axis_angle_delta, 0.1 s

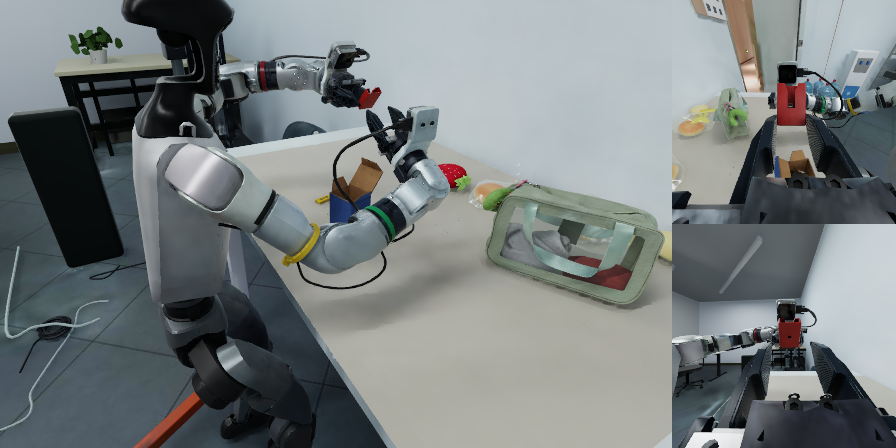R 333 -28 294, -5 85 53, 100 7 -2, 43. L 329 28 303, 6 -99 -11, -100 -6 2, 29. Camera -60 -638 483, 38 77 -50, 90 -45 0

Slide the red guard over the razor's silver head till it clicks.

right position: -0.1 0.6 0.3; rotation: 0.10 0.58 -0.81 0.2; gripper: 4.4
left position: 0.0 0.0 0.0; gripper: 0.0
